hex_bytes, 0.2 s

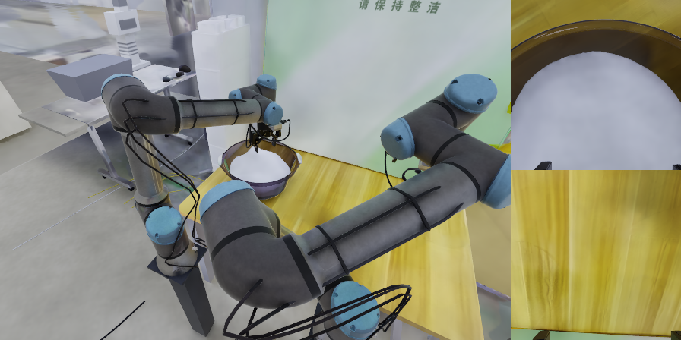R 454 451 563, 21 88 43, -91 1 41, 87. L 41 645 920, 0 100 0, -87 -1 -50, 88. Camera 886, 0 64 77, 100 1 0

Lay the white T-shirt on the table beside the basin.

8008008008008008000067C37FC873806803804004
